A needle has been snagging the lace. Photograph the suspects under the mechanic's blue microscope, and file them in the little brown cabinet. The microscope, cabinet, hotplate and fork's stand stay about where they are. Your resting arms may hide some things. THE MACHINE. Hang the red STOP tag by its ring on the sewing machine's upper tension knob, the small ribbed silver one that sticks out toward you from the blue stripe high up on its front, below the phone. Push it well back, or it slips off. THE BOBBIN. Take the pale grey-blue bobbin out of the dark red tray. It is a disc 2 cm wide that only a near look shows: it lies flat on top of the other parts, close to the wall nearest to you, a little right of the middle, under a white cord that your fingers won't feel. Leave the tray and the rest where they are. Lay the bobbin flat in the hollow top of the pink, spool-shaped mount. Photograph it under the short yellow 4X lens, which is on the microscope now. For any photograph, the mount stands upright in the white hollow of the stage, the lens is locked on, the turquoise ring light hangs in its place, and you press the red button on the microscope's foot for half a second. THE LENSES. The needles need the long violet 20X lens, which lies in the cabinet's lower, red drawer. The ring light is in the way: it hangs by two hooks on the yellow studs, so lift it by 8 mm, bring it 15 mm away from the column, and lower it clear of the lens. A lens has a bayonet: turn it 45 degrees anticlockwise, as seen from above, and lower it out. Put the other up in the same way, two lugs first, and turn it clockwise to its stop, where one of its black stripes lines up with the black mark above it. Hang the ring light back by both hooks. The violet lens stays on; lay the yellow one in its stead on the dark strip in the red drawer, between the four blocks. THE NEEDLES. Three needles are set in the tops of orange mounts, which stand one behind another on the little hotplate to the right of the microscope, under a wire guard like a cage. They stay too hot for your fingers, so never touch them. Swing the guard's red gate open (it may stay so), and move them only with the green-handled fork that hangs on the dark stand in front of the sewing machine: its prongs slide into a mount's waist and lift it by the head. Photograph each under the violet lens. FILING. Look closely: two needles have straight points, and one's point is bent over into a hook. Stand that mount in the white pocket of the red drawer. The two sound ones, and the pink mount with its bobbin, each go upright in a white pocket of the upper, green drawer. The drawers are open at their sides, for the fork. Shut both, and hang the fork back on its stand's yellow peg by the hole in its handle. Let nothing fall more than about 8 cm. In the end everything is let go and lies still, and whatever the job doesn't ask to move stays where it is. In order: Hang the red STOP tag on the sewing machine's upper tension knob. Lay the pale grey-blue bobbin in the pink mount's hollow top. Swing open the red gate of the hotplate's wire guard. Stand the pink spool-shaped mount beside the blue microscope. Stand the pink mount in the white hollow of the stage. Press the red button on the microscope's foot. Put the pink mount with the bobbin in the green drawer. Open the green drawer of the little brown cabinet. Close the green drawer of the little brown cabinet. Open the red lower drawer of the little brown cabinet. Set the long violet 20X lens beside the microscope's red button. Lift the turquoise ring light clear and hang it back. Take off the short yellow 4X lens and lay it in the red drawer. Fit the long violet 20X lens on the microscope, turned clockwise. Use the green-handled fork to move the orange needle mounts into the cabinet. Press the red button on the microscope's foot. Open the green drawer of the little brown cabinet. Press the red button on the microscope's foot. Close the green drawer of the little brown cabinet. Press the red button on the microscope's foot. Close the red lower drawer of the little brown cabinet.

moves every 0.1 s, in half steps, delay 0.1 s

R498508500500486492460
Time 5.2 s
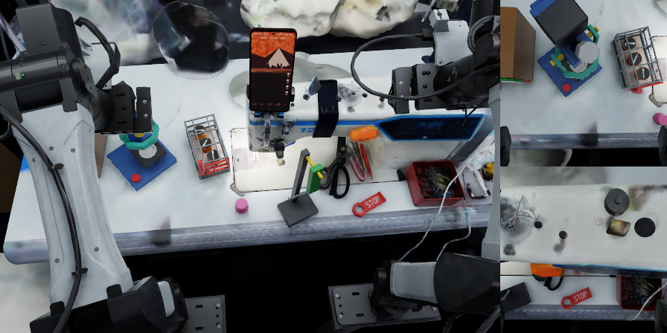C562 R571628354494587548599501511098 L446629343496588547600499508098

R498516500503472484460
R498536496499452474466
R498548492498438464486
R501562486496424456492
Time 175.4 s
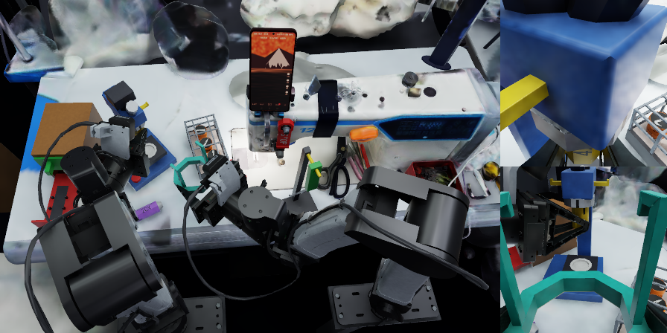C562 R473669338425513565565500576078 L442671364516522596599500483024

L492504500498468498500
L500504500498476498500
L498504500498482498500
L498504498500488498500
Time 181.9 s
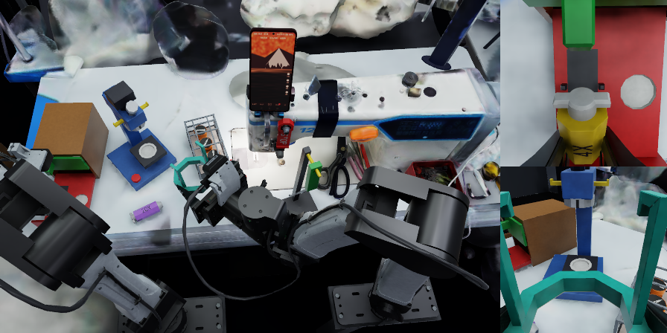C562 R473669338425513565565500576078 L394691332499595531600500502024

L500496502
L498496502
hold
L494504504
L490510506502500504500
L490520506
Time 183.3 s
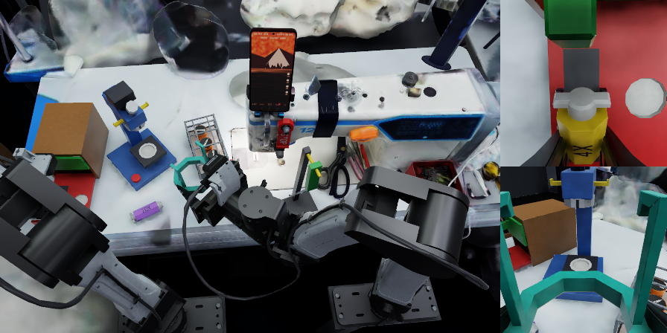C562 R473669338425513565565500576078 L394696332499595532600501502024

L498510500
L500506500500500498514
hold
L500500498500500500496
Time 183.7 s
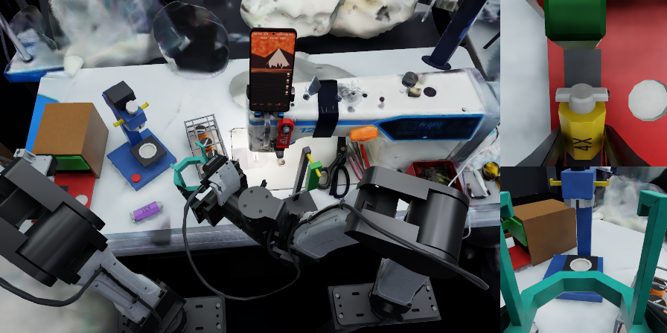C562 R473669338425513565565500576078 L394697332499595532600500502037

L500500498500500500490
L500500498500500500494
hold
hold
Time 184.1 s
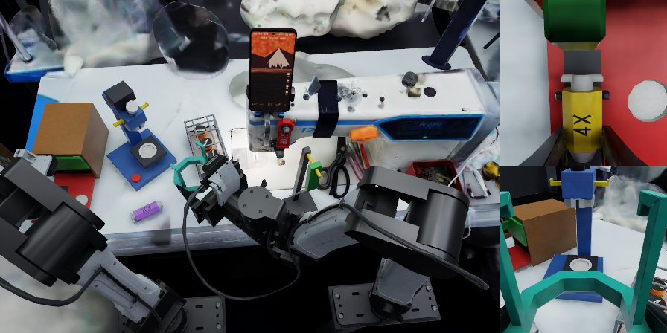C562 R473669338425513565565500576078 L394697332499595532600500502026

hold
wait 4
L500500500500500500514
L500500500500500500514
L500500500500500500508
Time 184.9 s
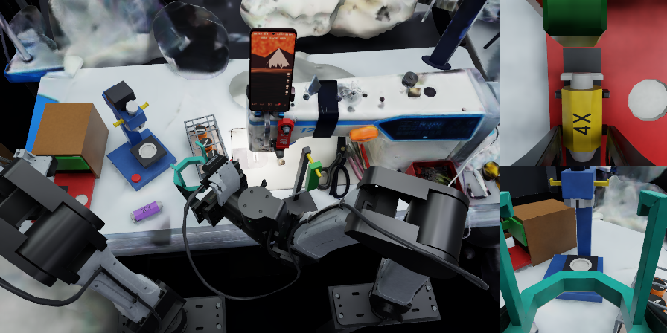C562 R473669338425513565565500576078 L394697332500595531600500502035

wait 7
L504474492498496498500
L507450482496494496500
L513424479496478496500
L515396481496462500500
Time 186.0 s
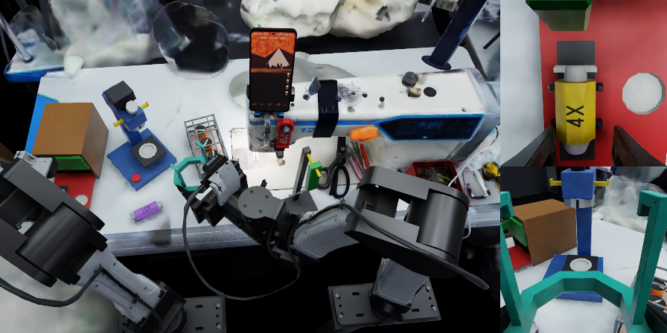C562 R473669338425513565565500576078 L395696331502595530600497503039

L527404489498432502511
L536426496498406502511
L558464495492396494506
L571490489491392488500
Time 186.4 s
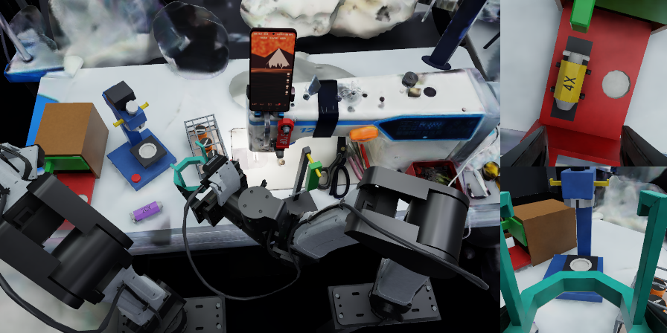C562 R473669338425513565565500576078 L400683330493595530595496532049

L567498487488390489500
L565496483488388491500
L563490487490390494500
L561490485492390496500
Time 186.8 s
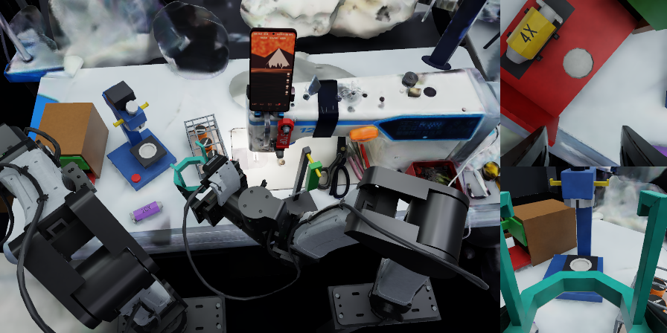C562 R473669338425513565565500576078 L413684330490597521570492571049

L559488489492392496500
L556488493492392496500
L556488493490392498500
L557488491490392498500
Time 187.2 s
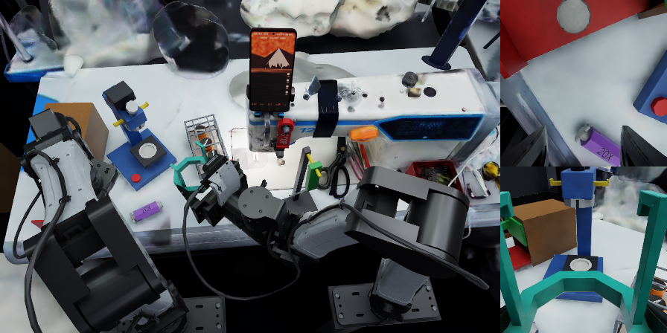C562 R473669338425513565565500576078 L425684331489599511524492597049

L565492491490394496500
L570496493488394491500
L570504509495404480500
L567510525505414470500
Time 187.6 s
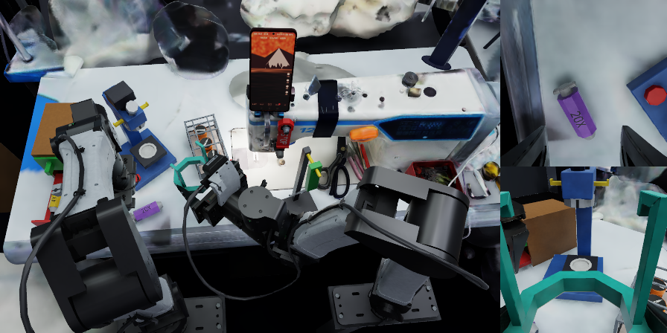C562 R473669338425513565565500576078 L436685331493600504484495599049

L543524522514440463500
L523538515518464461500
L508546496510480466500
L499542488503486476500
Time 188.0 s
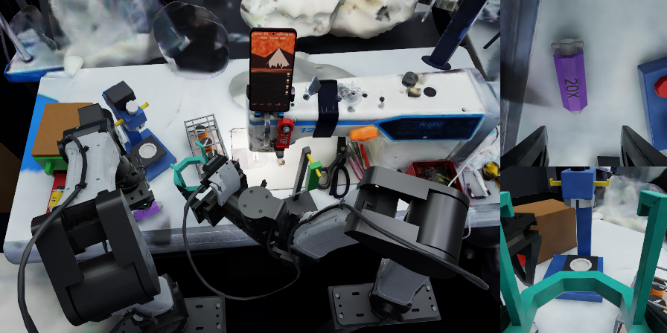C562 R473669338425513565565500576078 L442690333510599509456496590049

L500524494501494488500
L502510498
hold
hold
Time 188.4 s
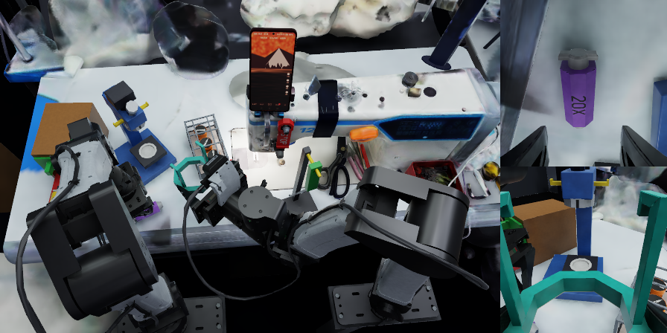C562 R473669338425513565565500576078 L442694332518598512451499587049

L500502494
L498502492
L498502492
L498502492
L500502494
L500502494
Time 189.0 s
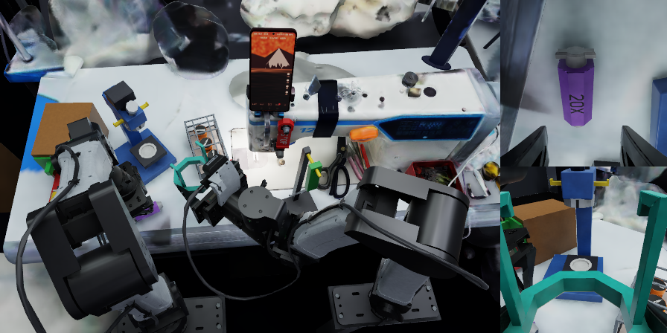C562 R473669338425513565565500576078 L442694332518598512451499587049

L500500496
L498500496
hold
hold
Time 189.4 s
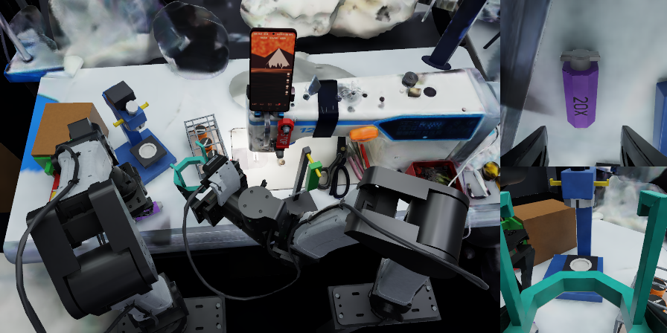C562 R473669338425513565565500576078 L442694332518598511451500587049

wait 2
L498508508506502500500
L495518516510502500500
L495534514510502498500
L498544510508502496500
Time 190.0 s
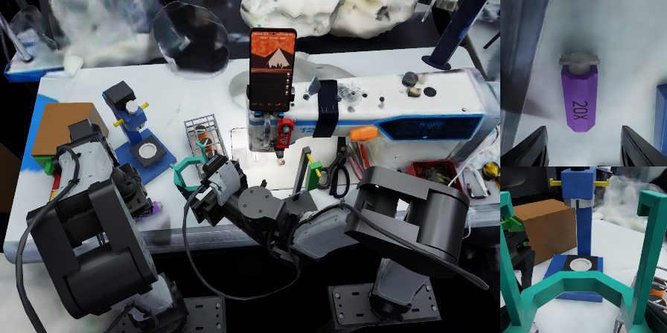C562 R473669338425513565565500576078 L442696332517598511452499588049

L498542502504500494500
L500536498504498494500
L500520504506498494500
L502510508506500496500
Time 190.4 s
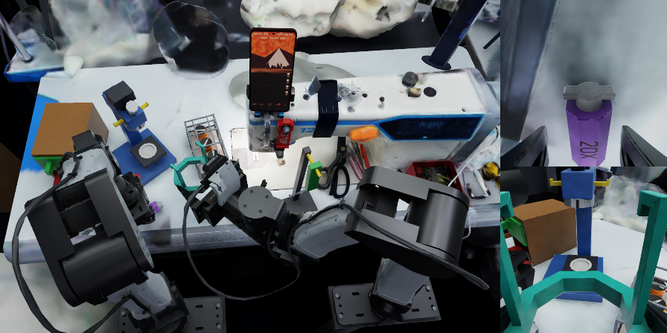C562 R473669338425513565565500576078 L442703329519598509452501588049

L501502512506500496500
L502502510506500496500
L502500510506500496495
L502500510506498496495
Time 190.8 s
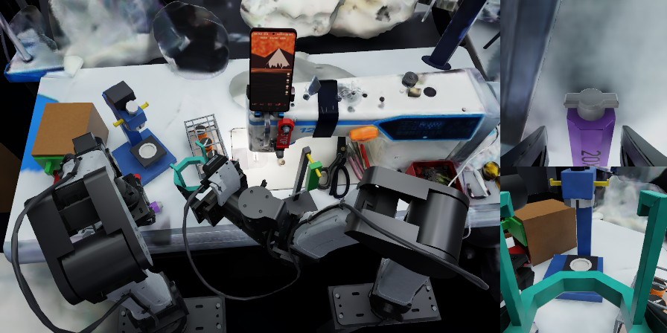C562 R473669338425513565565500576078 L442703330519598510452501588048

L502500506504498498490
L502500504502498498490
L502502500500498498490
L500502498500498500495
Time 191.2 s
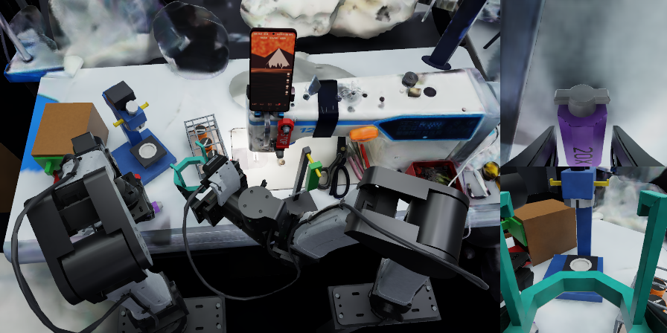C562 R473669338425513565565500576078 L442703331520597512452499588036

hold
hold
hold
hold
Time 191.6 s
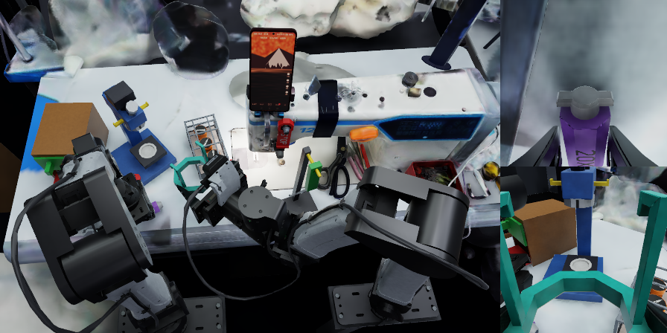C562 R473669338425513565565500576078 L442703331521597512452499588033

L498498500500500500495
L498498500500500500495
hold
hold
hold
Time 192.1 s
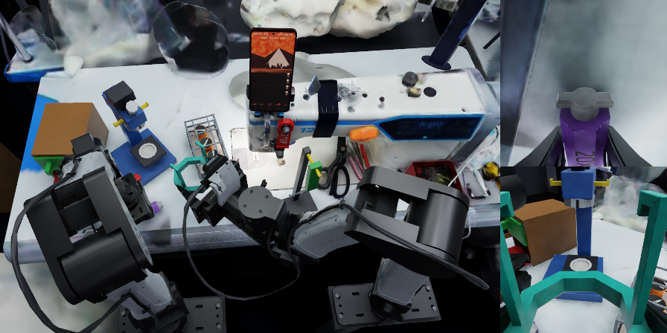C562 R473669338425513565565500576078 L442703331521597512452499588028

hold
L500498500500500500495
L500498502500500500495
L500498500500500500490
L500498500500500500490
L500498500500500500495
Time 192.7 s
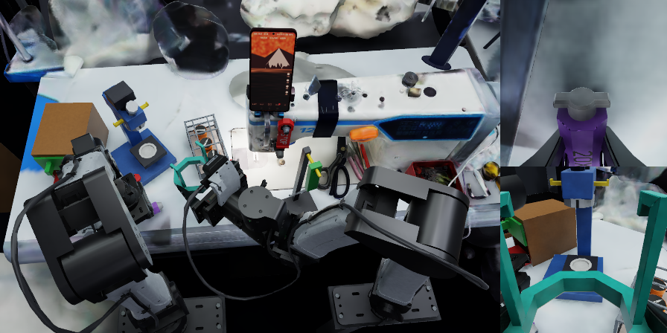C562 R473669338425513565565500576078 L442703331521597512452499588024

L500498500500500500495
L500498502500500500495
L500498500500500500505
hold
hold
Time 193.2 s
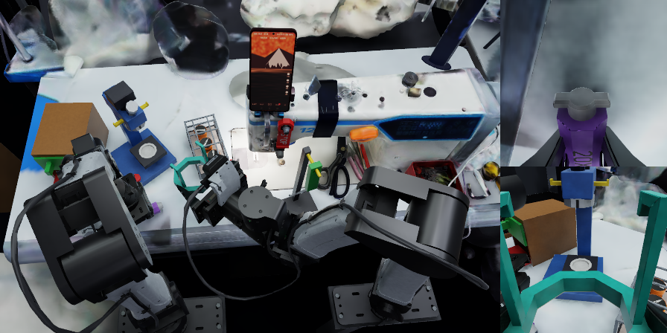C562 R473669338425513565565500576078 L442703331521597512452500588024

hold
L493484488489498516500
L483468473479494529500
L476444465472500551500
L470426461471508567500
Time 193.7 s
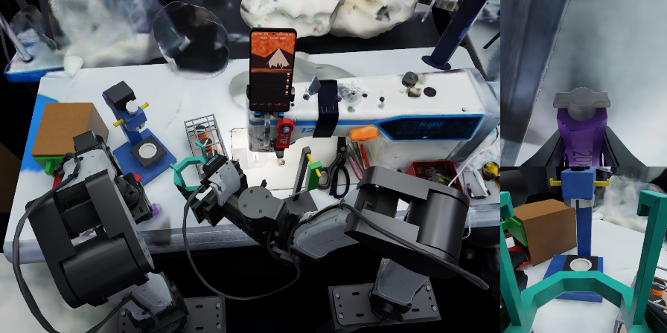C562 R473669338425513565565500576078 L441699329512599506452501588024

L471422475482528575500
L471424489494544580500
L475440513513564569500
L478452533525578557500
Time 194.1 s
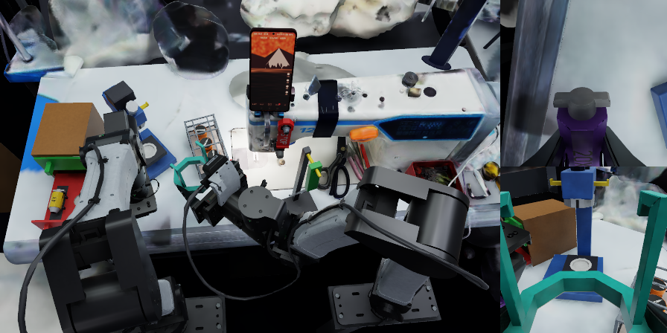C562 R473669338425513565565500576078 L441688328483598504469490595024

L480470537530590547500
L486480541532596544500
L492480548534604542500
L498474552538606542500
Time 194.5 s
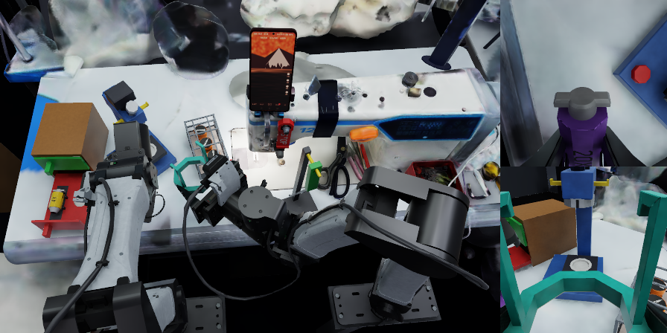C562 R473669338425513565565500576078 L441684330470590531519473595024

L503470554542610542500
L509468555544612542500
L513466555546614544500
L517462555548616544500
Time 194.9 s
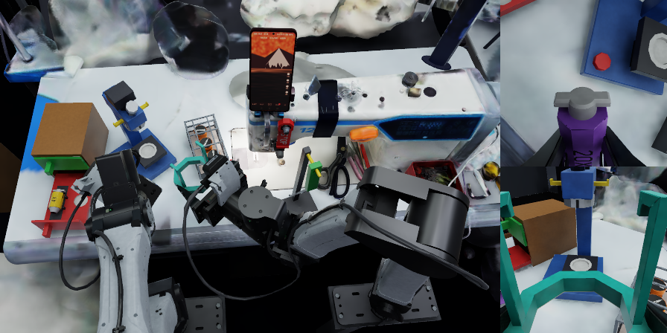C562 R473669338425513565565500576078 L441682332479579558563466570024

L513450555552616551500
L511436555557616555500
L512444545556612553500
L514458535552608551500
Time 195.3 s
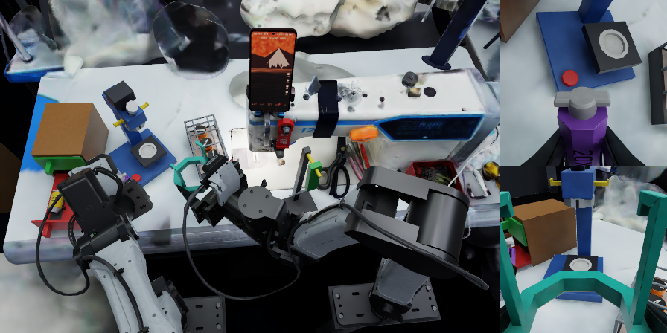C562 R473669338425513565565500576078 L439679335495567574589469534024

L513468529548600546500
L507462528550594546500
L490450546554580547500
L479452555554568547500
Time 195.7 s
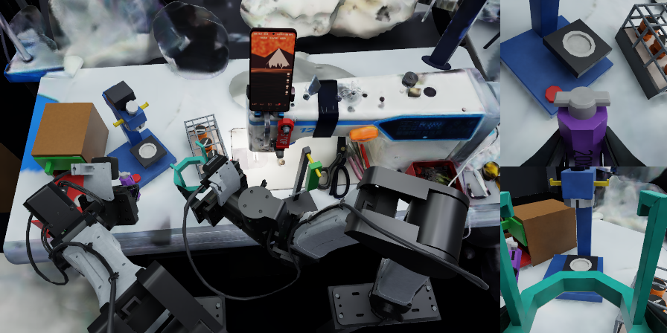C562 R473669338425513565565500576078 L439680336520558579597479491024

L476452577554540541500
L472446593554514537500
L486448591551494526500
L504460582544484510500
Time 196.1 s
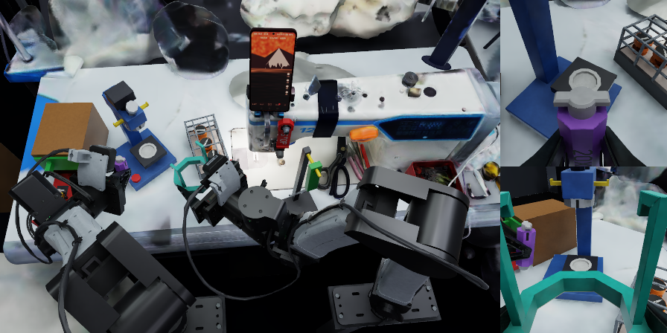C562 R473669338425513565565500576078 L435677345526546585596497472024

L515486557528484499500
L520498541518486495500
L509492528516490499500
L501486520514494503500
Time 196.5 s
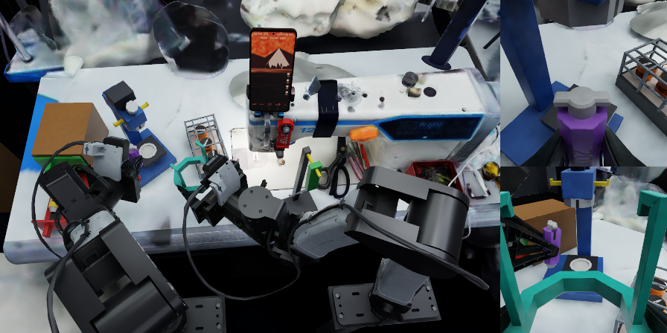C562 R473669338425513565565500576078 L440678352523539589597497477024

L493480516514496507500
L495482512512498507500
L500484510512500507500
L502486510510502506500
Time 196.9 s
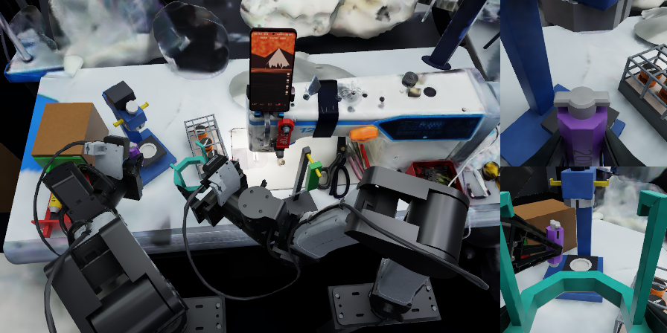C562 R473669338425513565565500576078 L440678353520537591598496480024

L502488508510502506500
L500490506508502504500
L498494504506500504500
L500494502
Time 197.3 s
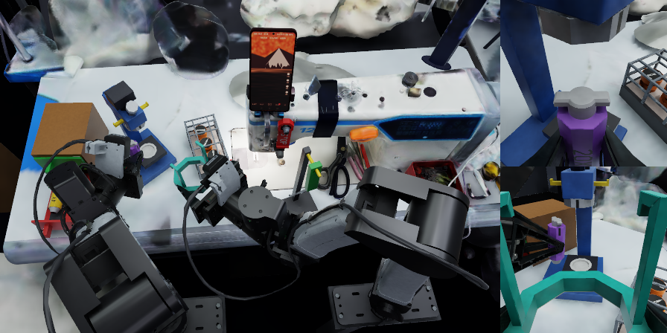C562 R473669338425513565565500576078 L440677354520534592598499479024

hold
hold
hold
hold
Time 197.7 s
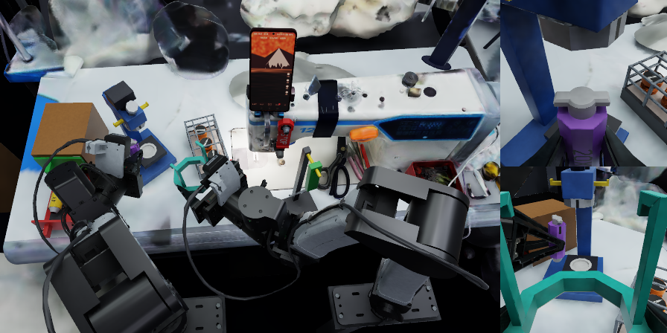C562 R473669338425513565565500576078 L440676354520534592598500479024

L487482517510486502500
L474466537520472505500
L478466547524466503500
L482470551522464499500
L498488542514474497500
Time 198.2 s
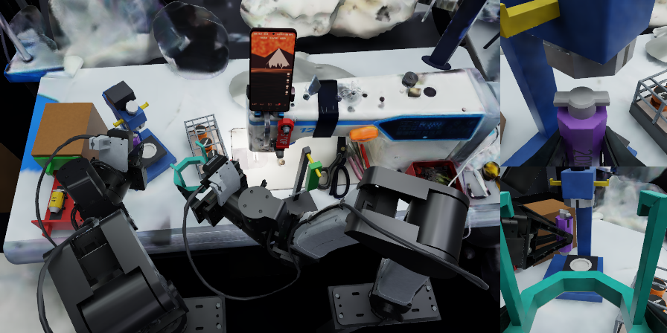C562 R473669338425513565565500576078 L440675359512529595599502487024

L512500537508482494500
L505502522506488496500
L493498512504490498500
L484492505506492500500
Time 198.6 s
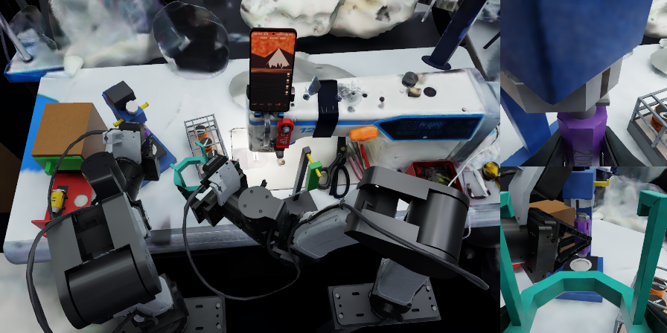C562 R473669338425513565565500576078 L444676364508526596600499492024

L486490503504494502500
L490494502
L492496502
L494496502
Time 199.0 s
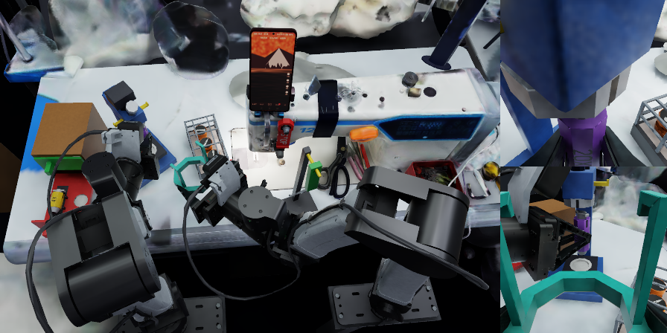C562 R473669338425513565565500576078 L443675364506525597600499495024

L494496502
L496496502
L496496502
L496496502
L498496502
L498496502
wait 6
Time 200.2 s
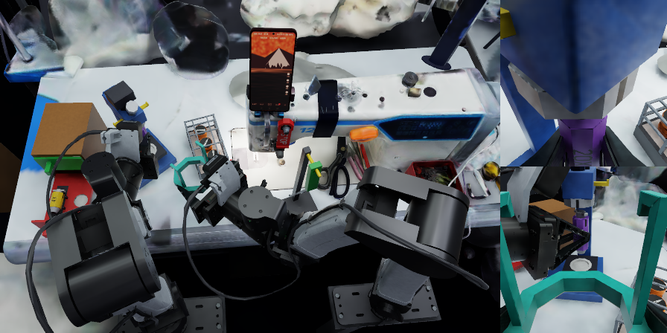C562 R473669338425513565565500576078 L442675364504525597600500495024

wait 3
L498494500
L496488498500498500500
L496490498
L498494498
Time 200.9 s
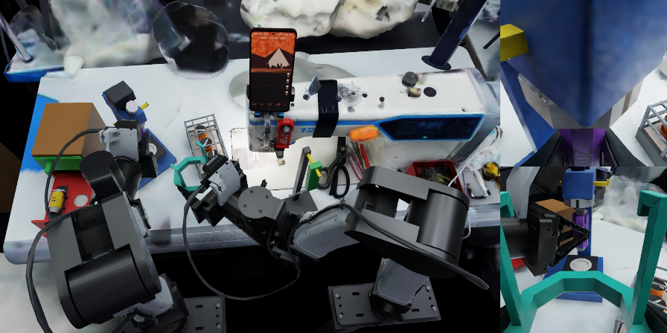C562 R473669338425513565565500576078 L442674364504524597600500496024

L500504498
L500506498
L502506498
L502506498
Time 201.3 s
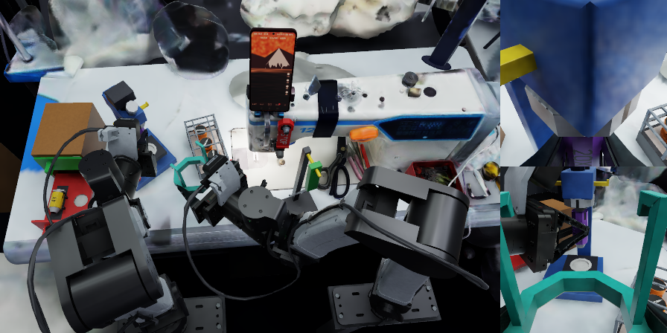C562 R473669338425513565565500576078 L442673364504524597600500496024

L502504498
hold
hold
hold
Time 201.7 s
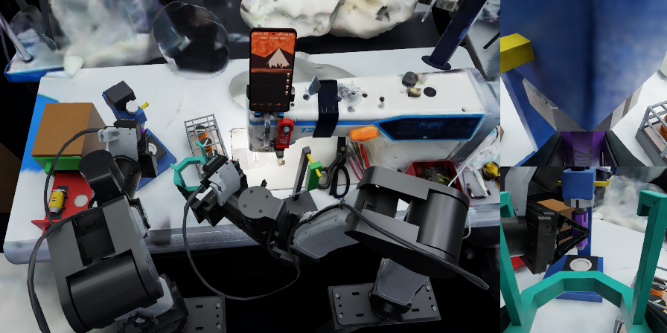C562 R473669338425513565565500576078 L442674364504525597600500496024

hold
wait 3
L502494500
L502488500
L500490500
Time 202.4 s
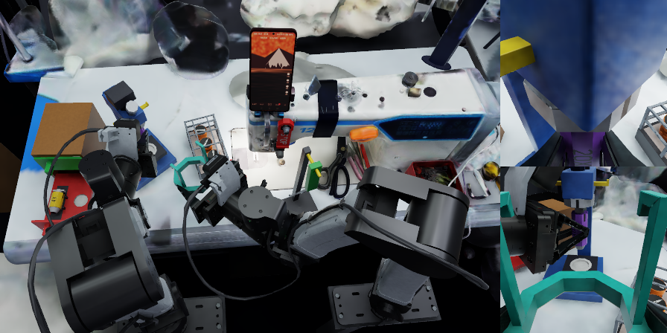C562 R473669338425513565565500576078 L442673364504524597600500496024

L500494502
hold
L500496502
L498496502
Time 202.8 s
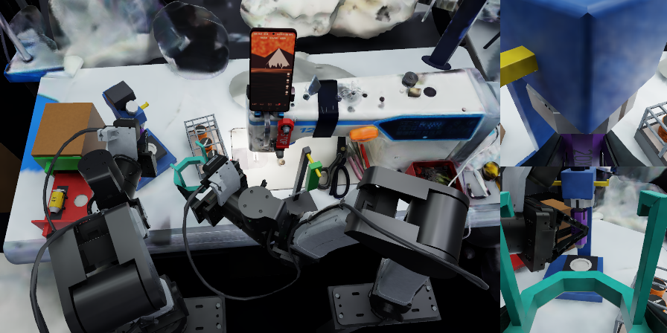C562 R473669338425513565565500576078 L442673364503525597600500497024

L498496502
L500496504
L500496502
hold
